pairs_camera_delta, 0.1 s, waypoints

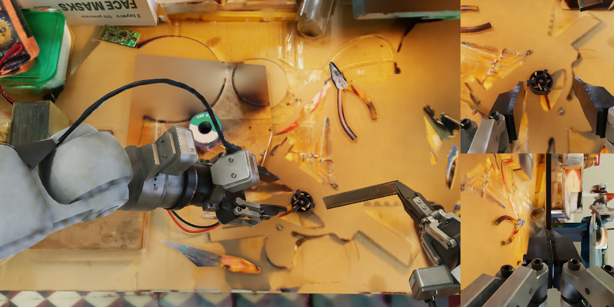R 230 47 713, -48 -70 52, -11 -55 -83, 4. L 67 59 758, 73 14 66, 21 89 -41, 45. Camera 845, -6 -28 -96

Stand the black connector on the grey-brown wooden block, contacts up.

R: position x=+12 y=-9 z=-1 rotation rx=+2.4 ry=-0.1 rz=-2.3 grip=-4 | L: position x=+5 y=+8 z=+10 rotation rx=+3.3 ry=+1.2 rz=-3.0 grip=+1
